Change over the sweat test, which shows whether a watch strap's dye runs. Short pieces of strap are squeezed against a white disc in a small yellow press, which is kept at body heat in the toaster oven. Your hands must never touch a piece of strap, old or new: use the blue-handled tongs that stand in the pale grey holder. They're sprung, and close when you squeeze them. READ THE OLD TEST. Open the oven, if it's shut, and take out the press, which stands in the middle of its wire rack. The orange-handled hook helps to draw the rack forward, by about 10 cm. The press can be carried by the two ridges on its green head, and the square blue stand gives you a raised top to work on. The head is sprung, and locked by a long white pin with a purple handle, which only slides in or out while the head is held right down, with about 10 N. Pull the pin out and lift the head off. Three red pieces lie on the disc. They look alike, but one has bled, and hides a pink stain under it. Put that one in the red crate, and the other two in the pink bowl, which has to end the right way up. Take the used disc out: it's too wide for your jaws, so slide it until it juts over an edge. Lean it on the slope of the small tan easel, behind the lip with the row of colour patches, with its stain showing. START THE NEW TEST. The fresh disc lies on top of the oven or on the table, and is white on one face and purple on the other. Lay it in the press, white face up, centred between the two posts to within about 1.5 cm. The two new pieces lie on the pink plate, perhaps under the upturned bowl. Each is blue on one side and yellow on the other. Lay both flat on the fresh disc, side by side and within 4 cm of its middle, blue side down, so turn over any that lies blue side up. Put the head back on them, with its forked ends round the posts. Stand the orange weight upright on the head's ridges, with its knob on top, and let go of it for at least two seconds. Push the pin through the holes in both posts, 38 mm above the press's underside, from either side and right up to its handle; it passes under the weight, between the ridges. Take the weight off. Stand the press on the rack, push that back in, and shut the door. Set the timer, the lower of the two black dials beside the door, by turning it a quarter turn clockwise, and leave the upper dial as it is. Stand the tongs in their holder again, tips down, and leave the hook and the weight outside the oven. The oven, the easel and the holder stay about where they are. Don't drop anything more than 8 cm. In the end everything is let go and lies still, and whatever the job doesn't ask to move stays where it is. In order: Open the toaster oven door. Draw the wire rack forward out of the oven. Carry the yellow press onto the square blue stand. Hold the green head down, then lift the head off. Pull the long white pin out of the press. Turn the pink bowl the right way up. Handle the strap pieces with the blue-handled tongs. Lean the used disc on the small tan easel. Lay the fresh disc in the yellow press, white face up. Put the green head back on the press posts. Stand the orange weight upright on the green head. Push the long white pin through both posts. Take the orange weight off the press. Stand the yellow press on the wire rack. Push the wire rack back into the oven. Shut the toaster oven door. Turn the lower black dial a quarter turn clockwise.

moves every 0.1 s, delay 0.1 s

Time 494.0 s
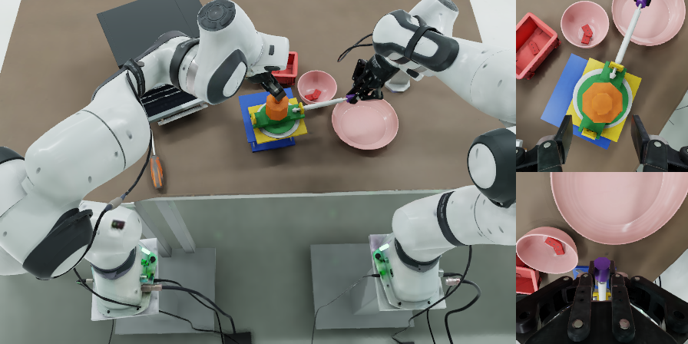C565 R564763431456589489524500403020e611654331 L510729416531593522559500419058e415658309

R475500494
R468499492
R463499491
R461499491
R461499491
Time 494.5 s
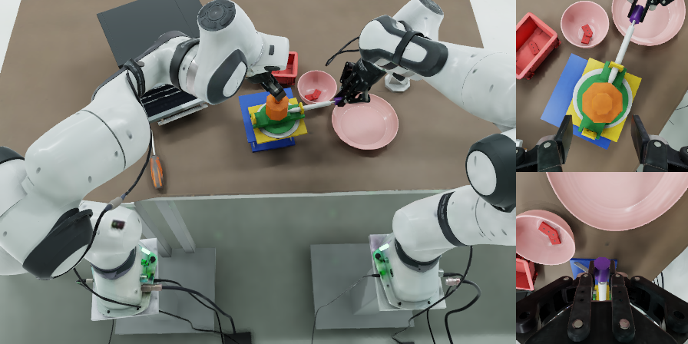C565 R554763428456589489524500403020e610654330 L510730416531593522559500419058e415658309

R462499491
R473499494
R477500495
R479500496
R484500497
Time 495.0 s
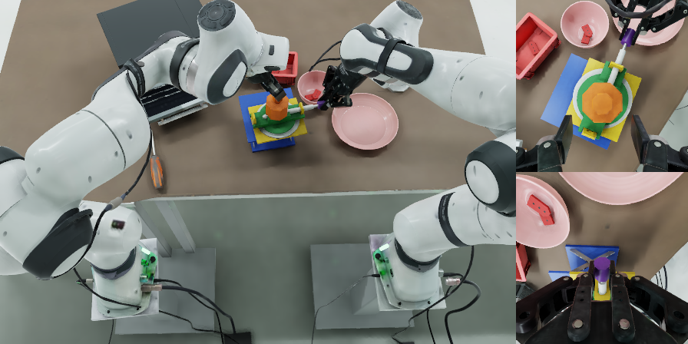C565 R544763426456589490524500403020e609654330 L510729416531593522559500419058e415658309

R484501497
R483501497
R482501497
R482501497
R483501497
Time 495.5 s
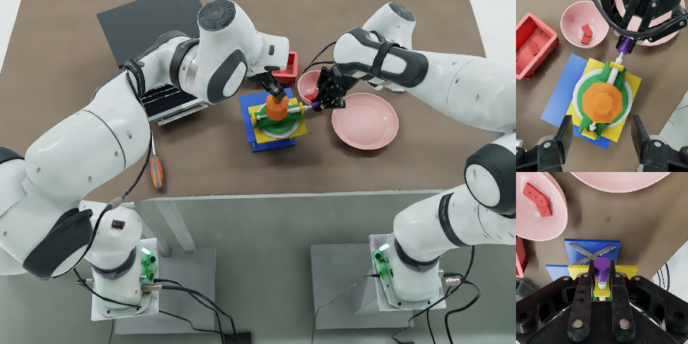C565 R540762424457590491523501403020e609654330 L510729416531593522559500419058e415658309

R483501497
R483502497
R482502497
R484502498
R486502498
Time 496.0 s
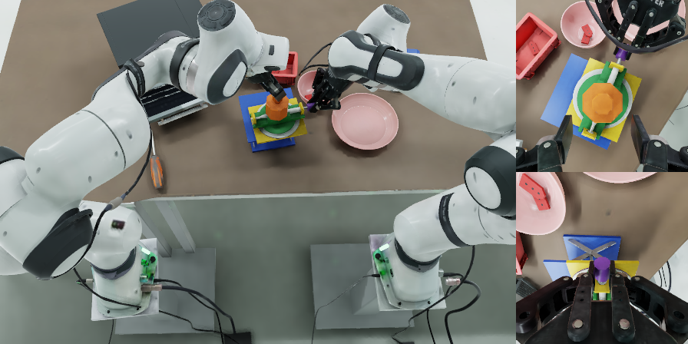C565 R537762424457590491523501403020e608654330 L510729416531593522559500419058e415658309

R488502499497498500490
R490502499497498500490
R490502499497498500490
R490502499498498500490
R491501500498498500490
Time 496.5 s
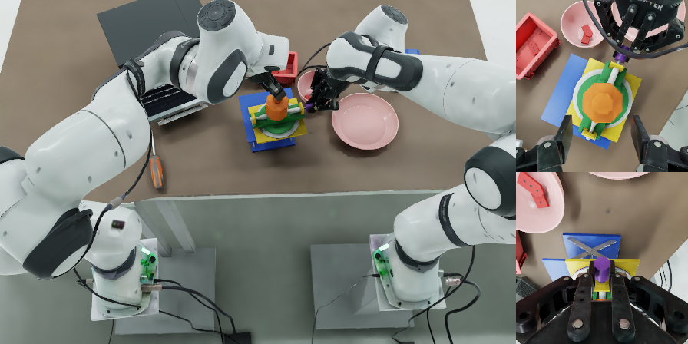C565 R536763423457590491523501403020e608654330 L510729416531593522559500419058e415658309

R493501501
R497500503
R499500502
R500500502
R500500502
